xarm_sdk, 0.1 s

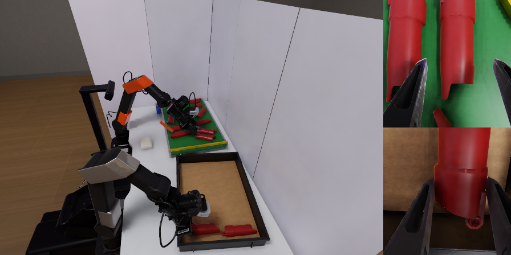R 299 -423 49, 39 -4 -92, -11 -99 0, 40. L 446 94 95, 66 -32 -68, -43 -90 0, 56. Camera 220 -787 781, 17 79 -59, 98 -22 0
right.set_servo_cartesian([299.4, -423.4, 49.4, -179.9, -23.0, -6.5])
right.set_gripper_position(365)
left.set_servo_cartesian([445.9, 93.6, 94.8, 179.6, -47.5, -25.3])
left.set_gripper_position(508)

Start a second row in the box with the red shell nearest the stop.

right.set_servo_cartesian([299.5, -423.4, 37.9, -179.6, -23.5, -6.1])
right.set_gripper_position(0)
left.set_servo_cartesian([446.0, 92.8, 79.7, 179.6, -47.6, -25.6])
left.set_gripper_position(509)
